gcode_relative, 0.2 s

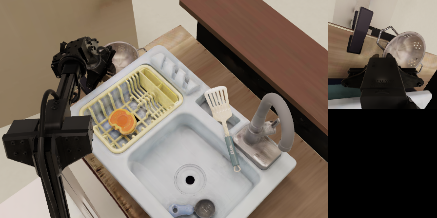R 293 330 38, 33 10 -94, 89 31 34, 16. Camera 76 -118 746, 31 36 -88, 76 -65 0

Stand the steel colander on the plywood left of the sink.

G91 G1 X0.7 Y-1.5 Z3.0 A0.0 B0.7 C0.2 S56.0
